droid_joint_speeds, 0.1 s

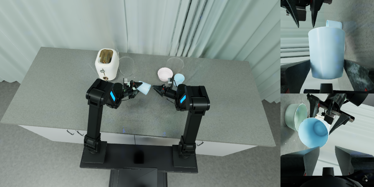R joints 2 116 38 66 -61 64, 385 -82 188, 43 90 -12, -16 20 97, 32. L joints -18 125 44 69 37 -82, 414 13 149, 56 -81 -20, -13 16 -98, 64. Camera -155 -8 1072, 49 2 -87, 5 -100 0

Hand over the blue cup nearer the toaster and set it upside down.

[-0.11, 0.00, 0.78, -1.99, 0.14, -1.44, 0.52, -0.07, -0.27, -0.21, -0.39, -0.22, 0.82, 0.40]
